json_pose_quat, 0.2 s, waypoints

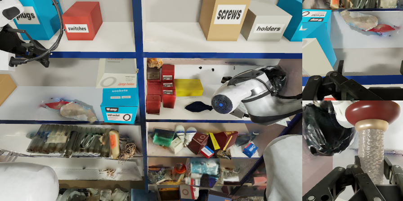R 566 -404 515, 77 -55 -32, 58 81 -1, 38. L 349 365 736, 47 2 -88, 0 100 2, 88. Camera -110 -2 1035, 72 2 -69, 2 -100 0
{"right": {"position": [0.566, -0.404, 0.515], "rotation": [0.554, 0.246, 0.775, -0.180], "gripper": 0.038}, "left": {"position": [0.349, 0.365, 0.736], "rotation": [0.240, 0.003, 0.971, 0.010], "gripper": 0.088}}

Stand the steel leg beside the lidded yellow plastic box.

{"right": {"position": [0.588, -0.372, 0.507], "rotation": [0.564, 0.218, 0.781, -0.159], "gripper": 0.000}}
